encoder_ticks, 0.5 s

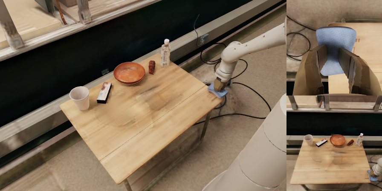R joints -29 46 27 95 -26 46 -167, 407 -392 46, 0 0 -100, 1 100 0, 64. Camera 20 542 952, 52 -45 -73, -65 -76 0
1719,2572,2356,3125,1752,2571,144,64

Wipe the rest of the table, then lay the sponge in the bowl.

1738,2564,2364,3116,1756,2579,162,25
